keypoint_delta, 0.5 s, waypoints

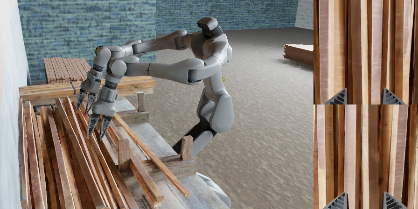R -409 655 1699, -38 91 -15, -85 -41 -35, 44. L -281 654 1371, -32 94 -13, 88 34 34, 44. Base. Camera 908, 0 34 94, 100 0 0

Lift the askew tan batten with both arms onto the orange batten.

R500500500496498498504502501 L500501501504501502497498498 B524498500
